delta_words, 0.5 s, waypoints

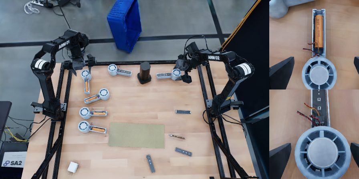R 263 995 575, -58 82 -4, -6 1 100, 79. L -321 941 550, 7 90 -43, -99 0 -17, 79. Camera 1035, 0 91 42, 100 0 0

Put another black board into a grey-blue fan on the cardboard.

R left 2 up 42 near 4 ccw 1 open 1 L right 0 open 1
